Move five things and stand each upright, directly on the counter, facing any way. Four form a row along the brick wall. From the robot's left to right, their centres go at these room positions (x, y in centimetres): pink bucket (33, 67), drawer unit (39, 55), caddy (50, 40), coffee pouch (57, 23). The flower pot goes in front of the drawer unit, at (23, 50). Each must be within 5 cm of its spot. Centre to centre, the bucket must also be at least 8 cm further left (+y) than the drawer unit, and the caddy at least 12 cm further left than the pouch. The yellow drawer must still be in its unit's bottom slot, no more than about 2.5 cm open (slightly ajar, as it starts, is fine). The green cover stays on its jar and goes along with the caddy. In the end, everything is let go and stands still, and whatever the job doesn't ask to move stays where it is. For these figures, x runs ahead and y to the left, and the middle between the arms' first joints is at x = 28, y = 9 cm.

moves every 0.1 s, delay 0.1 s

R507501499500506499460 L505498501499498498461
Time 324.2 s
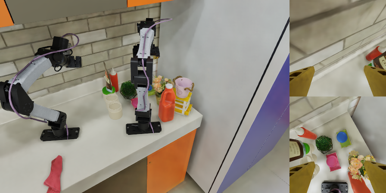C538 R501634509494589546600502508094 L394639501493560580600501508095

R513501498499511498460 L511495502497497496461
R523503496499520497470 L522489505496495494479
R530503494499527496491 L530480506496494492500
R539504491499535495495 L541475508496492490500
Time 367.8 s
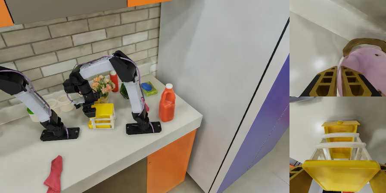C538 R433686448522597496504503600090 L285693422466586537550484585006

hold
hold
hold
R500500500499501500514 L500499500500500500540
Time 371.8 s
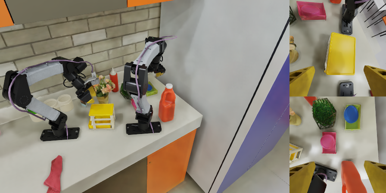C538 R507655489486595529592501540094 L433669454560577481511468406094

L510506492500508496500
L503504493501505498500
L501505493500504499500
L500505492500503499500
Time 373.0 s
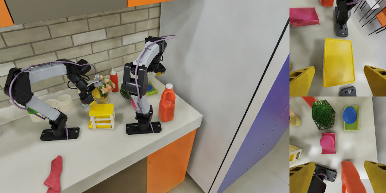C538 R507654488486594530592501539094 L435670452562575477503468405094

L501503501
L503506501500499499500
L504513501
L506518502499499499500
L507520502498498499500
L508520502498498499500
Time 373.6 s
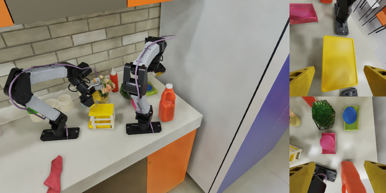C538 R507654488486594530592501539094 L436675451561575476502468405094

L507518499497497500500
L506514497497497500500
L505508495499497500500
L504503494500497500500
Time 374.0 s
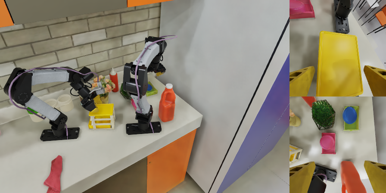C538 R507654488486594530592501539094 L437681449561575474503465406094

L503501496505497500500
L502503499509496501500
L501506502512496502500
L500507505514495502500
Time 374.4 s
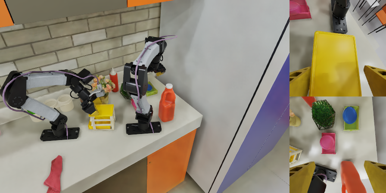C538 R507654488486594530592501539094 L437682445562575477501471404094

L501508509515495502500
L501508510516495502500
L501509510516495502500
L501509511516495501500
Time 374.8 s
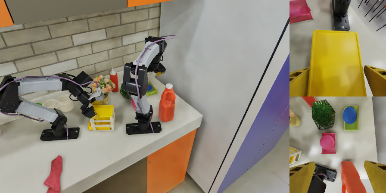C538 R507654488486594530592501539094 L437685444561578488500485401094

L501509511513495501500
L501508510510495501500
L502504511507495500500
L502500511505495500500
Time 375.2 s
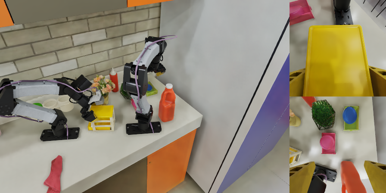C538 R507654488486594530592501539094 L437688444560580495499494400094

L502498511504495499500
L502498510503495499500
L502498509503495499500
L502498509503496500500
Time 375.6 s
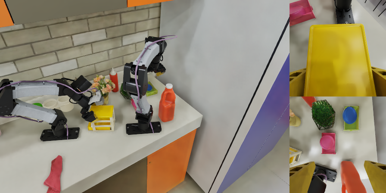C538 R507654488486594530592501539094 L437688445561579497501495400094

L502499507502496500500
L502499505
L502499503
hold
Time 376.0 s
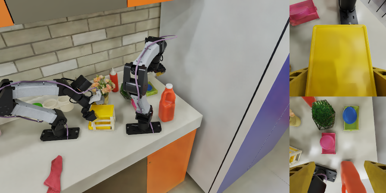C538 R507654488486594530592501539094 L437688446561579500504497400094

hold
hold
hold
L500498499500501500476
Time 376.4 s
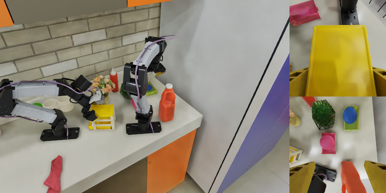C538 R507654488486594530592501539094 L437688446561579501504498400094

L499498499500501500476
L498494499499501501481
L498491498499501501481
L494481499498498503481
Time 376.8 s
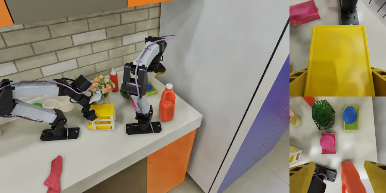C538 R507654488486594530592501539094 L437688446560580500504497400089

L493471501498495504490
L488456505498489506490
L483447508497484507490
L474440509496478509490
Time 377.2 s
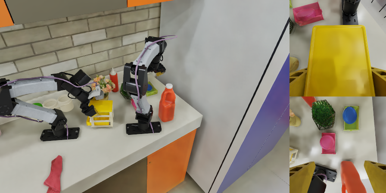C538 R507654488486594530592501539094 L436676448558582505512497401089

L466437510495473510490
L458436513495469510490
L454437516495466509490
L451442520496463507490
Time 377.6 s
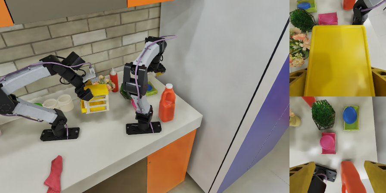C538 R507654488486594530592501539094 L430654452553583517534498406089

L450446522497462505490
L448457526497460504490
L447463527498460502490
L444474526499460502490
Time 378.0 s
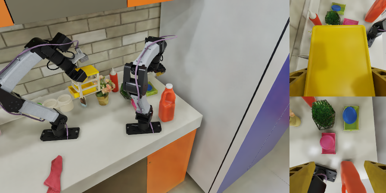C538 R507654488486594530592501539094 L416633463540583539572498431089

L442480524500461501490
L438490519499462501490
L435496515499462501490
L433505506498464502490
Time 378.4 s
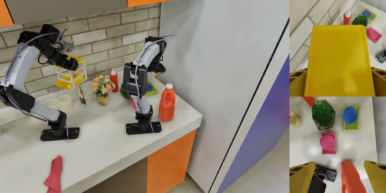C538 R507654488486594530592501539094 L400628472521583552594498465089

L433511500497467502490
L433519491494470502490
L435526485492473501490
L437528478492477500490
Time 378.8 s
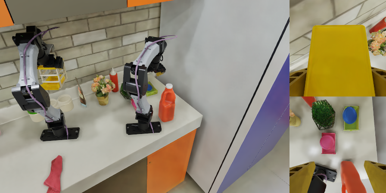C538 R507654488486594530592501539094 L373634472492587549599500516089

L438529475492480499490
L438526473495485499490
L438524474498489500490
L436524473503493502490
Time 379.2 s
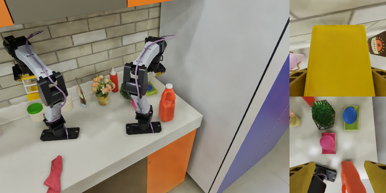C538 R507654488486594530592501539094 L354642463482591538590500543089

L435523473507497505490
L439527472511500509490
L443530473514504513490
L456537476515506514490
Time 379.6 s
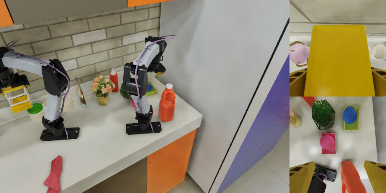C538 R507654489486594530592501539094 L332655450476589538581497558089

L464540481515507515490
L477540489513508513490
L485539495511507512490
L490534501508507510490
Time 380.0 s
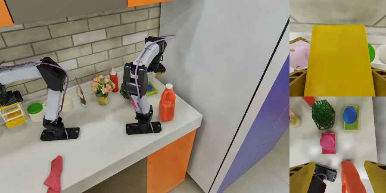C538 R507654489486594530592501539094 L324672443471583547582496558089

L494530504506505508490
L495524505505504506490
L496522504505503505490
L498517504505503503490
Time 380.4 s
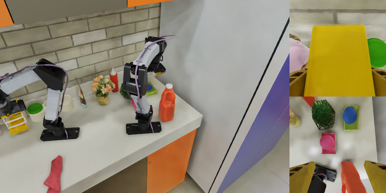C538 R507654489486594530592501539094 L324683443470581549583497555089

L499514503505502502490
L500508503504502502490
L501505504504502502490
L502502504504502501490
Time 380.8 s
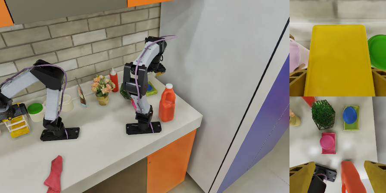C538 R507654489486594530592501539094 L324687443469581550584498555089

L502500504504502500490
L503499504504502500490
L504499504505502500490
L504499504504502500490
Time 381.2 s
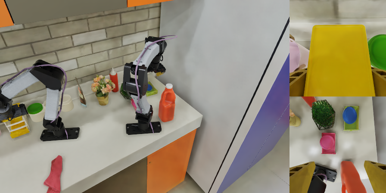C538 R507654489486594530592501539094 L323688443469581550584499555089

L504499504504501499490
L504500504504501499490
L503500503503501499490
L503500502
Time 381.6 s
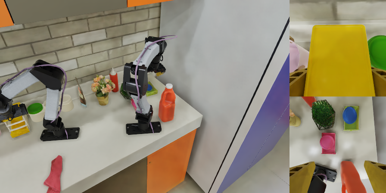C538 R507654489486594530592501539094 L324687444469579552584498554089

L502500501
hold
hold
hold
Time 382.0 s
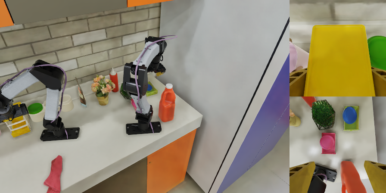C538 R507654489486594530592501539094 L324687444470579553585496553089

hold
hold
hold
L500500499500500500514
L500500499500500500506
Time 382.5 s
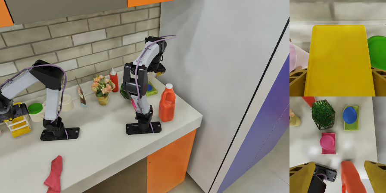C538 R507654489486594530592501539094 L324687444470579554584496553090

L500498500500500500505
L501496500
L502492500500500499500
L502487500
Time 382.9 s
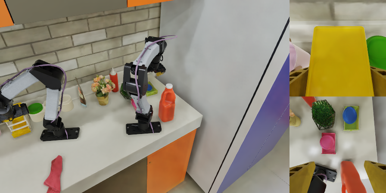C538 R507654489486594530592501539094 L325687444470579554584495553094

L501478500499499499500
L501471500
L508465505497499498500
L515463511495499496500
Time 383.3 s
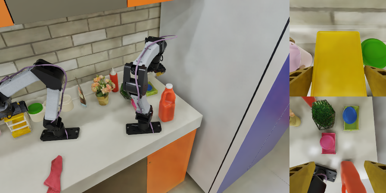C538 R507654489486594530592501539094 L324680444470579554584495554094

L528464520493498494500
L538467526491498492500
L550472530490497491500
L556476531489496491500
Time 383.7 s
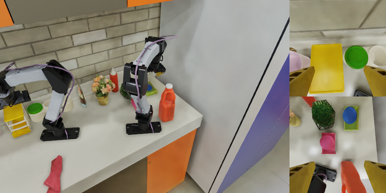C538 R507654489486594530592501539094 L332670453474581552587496549094

L558480529489495493500
L557482525490494494500
L552484520493492496500
L547484518495491497500
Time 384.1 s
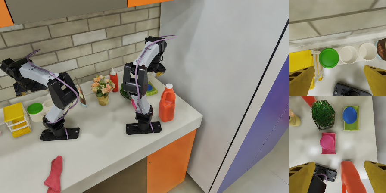C538 R507654488486594530592501539094 L356662467486587547592495538094

L543484518497490499500
L540482520500490500500
L540481523503489501500
L539482525505488502500
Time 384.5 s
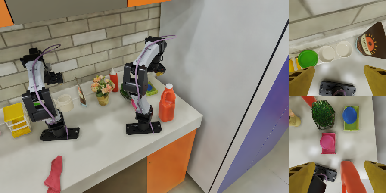C538 R507654488486594530592501539094 L375658473493588546595493529094

L543482528507488503500
L545481531510488504500
L550480533513488505500
L553480535516488505500
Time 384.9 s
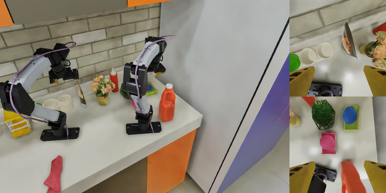C538 R507654488486594530592501539094 L398655481495589546597494522094

L557480536519488505500
L560482537521489505500
L561483536523490505500
L563485536524490505500
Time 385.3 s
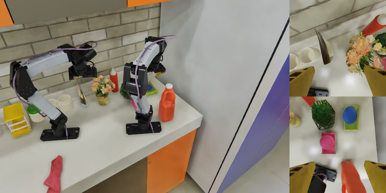C538 R507654488486594530592501539094 L422656489490585552598499520094

L558489533523491505500
L554491530522492504500
L542492524520493503500
L535492521518494503500
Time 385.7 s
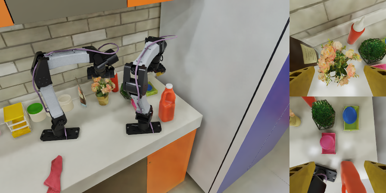C538 R507654488486594530592501539094 L440659495485578561598502521094

L519489515515495502500
L508487512513496502500
L499485508512496501500
L498484507511496502500
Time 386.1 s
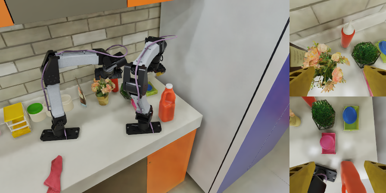C538 R507654488486594530592501539094 L447660498484574565597501523094

L497485506510497502500
L498486505509497502500
L498488505508498502500
L497490504506498501500
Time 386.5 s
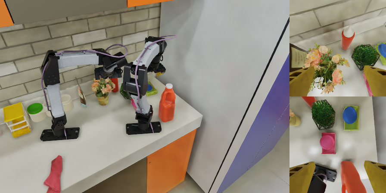C538 R507654488486594530592501539094 L448659498483571568597501524094

L497494503504499502500
L498496502
L499498501
hold
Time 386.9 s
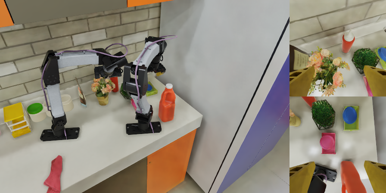C538 R507654488486594530592501539094 L447657500481568571597501525094

hold
hold
L501501500499500499460
L501501500500500499460
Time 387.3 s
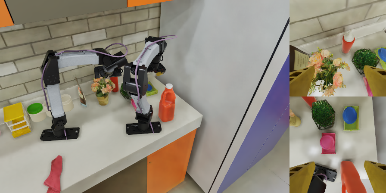C538 R507654488486594530592501539094 L447657500481567571597501525085

L502504504500500499471
L502508508500500498491
L500516512500499499495
L497525514
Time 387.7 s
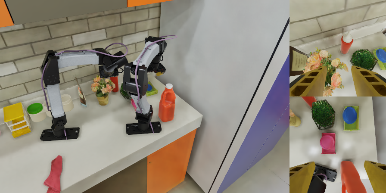C538 R507654488486594530592501539094 L448656501482567572597498525046

L493533514
L494535512498499502500
L497533508
L499531505
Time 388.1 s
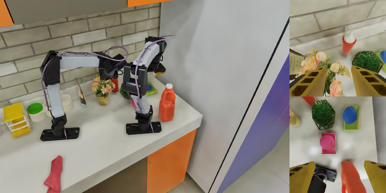C538 R507654488486594530592501539094 L447664504481566572596498527046

L498530503
L497528503497500501500
L497525502497500501500
L496522502496500502500
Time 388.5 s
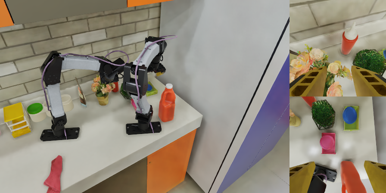C538 R507654488486594530592501539094 L447669504481566573596498527046

L496519501496500502500
L496516501496500502500
L496515500496500502500
L495515500496500502500
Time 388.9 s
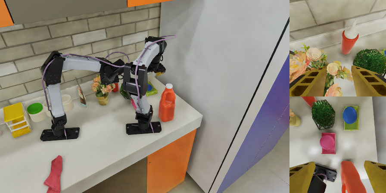C538 R507654488486594530592501539094 L447670505481566573596498527046

L495515500496500502500
L496513499497500502500
L498507499
L500502499
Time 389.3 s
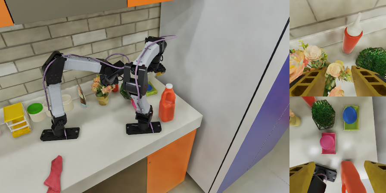C538 R507654488486594530592501539094 L445674504480568571596501527046

hold
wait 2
L500499500500500500495
L500499500500500500495
L500499500500500500490
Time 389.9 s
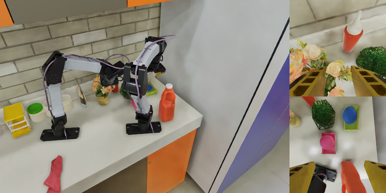C538 R507654488486594530592501539094 L446674504480568571596500527043

L500500500500500500490
L499500500500500500490
L499500500500500500490
L499500500500500500490
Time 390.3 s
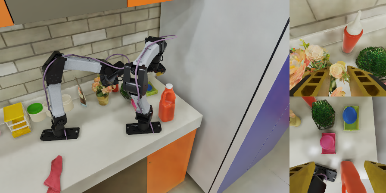C538 R507654488486594530592501539094 L446674505480568571596500527026

L499500500500500500490
L500500500500500500490
L499500500500500500495
L499500500500500500495
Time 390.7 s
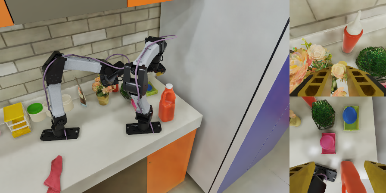C538 R507654488486594530592501539094 L446674505480568571596500527024

L499500499499500500495
L499499499499500501505
L498496499
L498492499
L498481499499501502500
L498470499498502502500
L498451501499504502500
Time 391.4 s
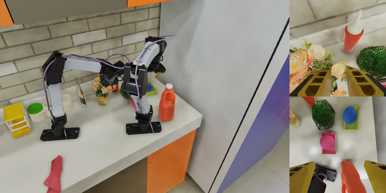C538 R507654488486594530592501539094 L445673504479569569596502526024

L498437504500505500500
L493425503501507500500
L488418501501509500500
L480416497502510500500
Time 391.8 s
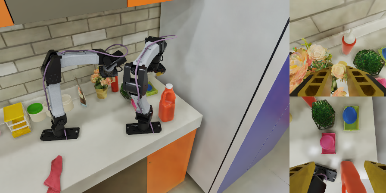C538 R507654488486594530592501539094 L446658506483570569598503522024

L475417495501511501500
L466423491501510501500
L461428488501510501500
L452438482502509501500
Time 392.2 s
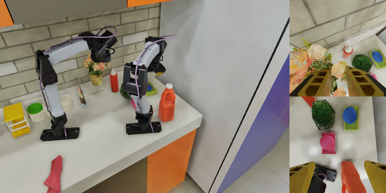C538 R507654488486594530592501539094 L439634506490570571599501513024

L446444478502508501500
L440456473502506501500
L437464471502504500500
L436476468502502499500
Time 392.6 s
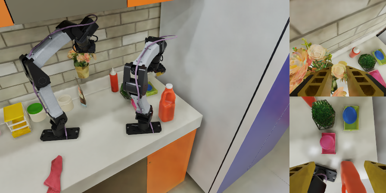C538 R507654488486594530592501539094 L418618500493570571600501510024

L436486467501500499500
L439496466500499500500
L443499468500498500500
L447502467501496499500
